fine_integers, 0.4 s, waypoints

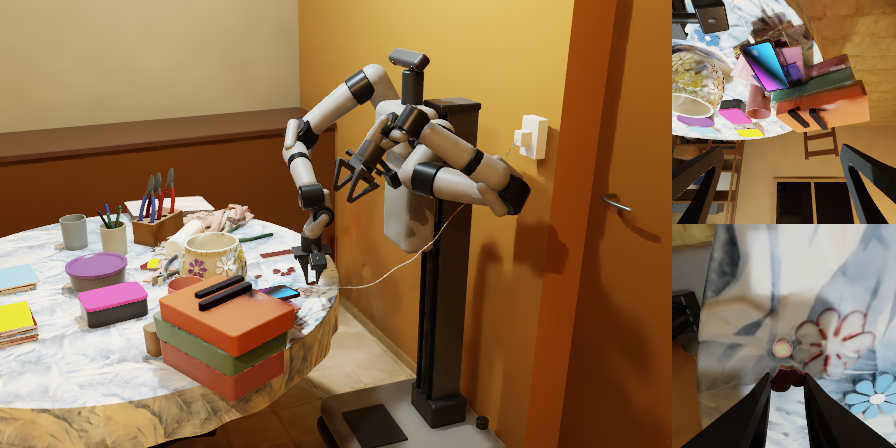R 301 69 26, 1 1 -100, 99 -11 1, 24. L 277 262 333, 59 1 -81, -3 100 -1, 89. Camera 797 1715 816, -31 -89 -34, -95 33 0
30052,6863,2590,-23406,-20938,-140,2428,27700,26185,33269,-463,25062,-55,8926

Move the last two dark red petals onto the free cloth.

32726,-3819,2834,-23469,-20922,-140,1987,27698,26191,33270,-467,25060,-56,8926
